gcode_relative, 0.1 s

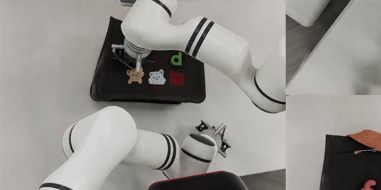R 418 30 157, 14 10 -99, -22 -97 -13, 10. L 240 -150 18, 24 -33 -92, 81 59 0, 22. Camera 100 59 1038, 26 -4 -97, -17 -99 0

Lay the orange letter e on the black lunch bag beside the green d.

T1 G91 G1 X0.0 Y0.0 Z0.0 A0.0 B0.0 C0.0 S9.5
T2 G91 G1 X0.0 Y0.0 Z0.0 A0.0 B0.0 C0.0 S0.0
